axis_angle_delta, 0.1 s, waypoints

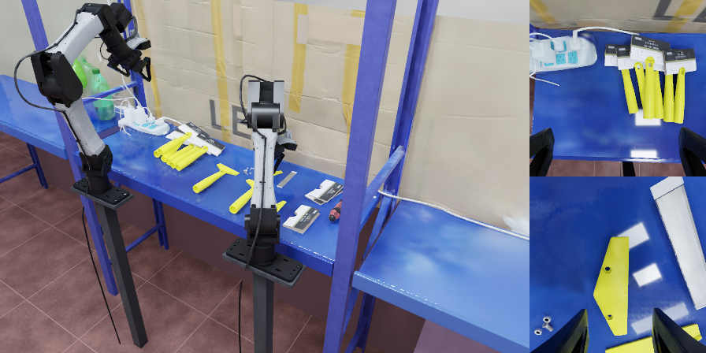R 363 -115 36, 2 -2 -100, -47 -88 1, 49. L 267 350 306, 47 0 -88, 0 -100 0, 97. Camera -661 -705 749, 73 43 -54, 51 -86 0

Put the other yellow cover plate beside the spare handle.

right position: 0.0 0.0 -0.1; rotation: 0.27 0.26 -0.93 0.2; gripper: 4.9
left position: 0.5 0.0 -0.3; rotation: -0.30 0.40 -0.86 0.7; gripper: 9.8
